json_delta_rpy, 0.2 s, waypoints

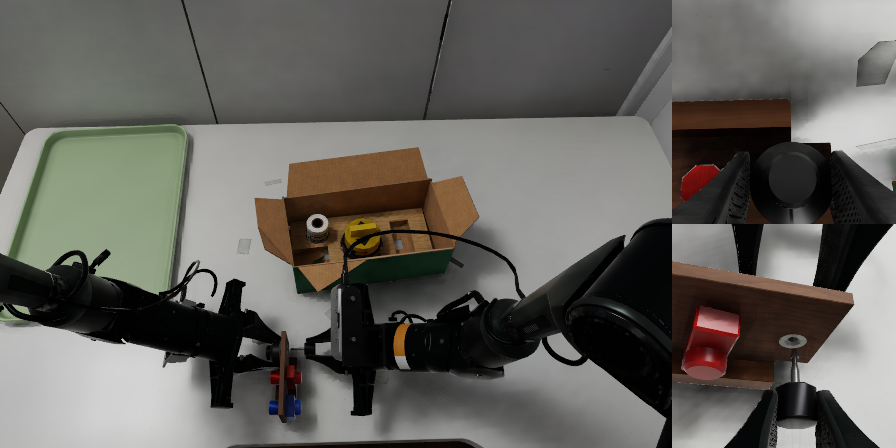R 207 21 41, 17 81 -57, 96 -1 27, 16. L 204 82 38, -1 -70 -71, 100 -2 1, 32. Camera -1 -2 698, 53 -1 -85, -2 -100 0

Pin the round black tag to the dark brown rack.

{"right": {"position": {"x": 0.2, "y": -0.1, "z": 0.2}, "grip": 0.00}, "left": {"position": {"x": 2.0, "y": -1.0, "z": 1.7}, "rotation": {"roll": -0.2, "pitch": -0.6, "yaw": -0.1}, "grip": 0.21}}
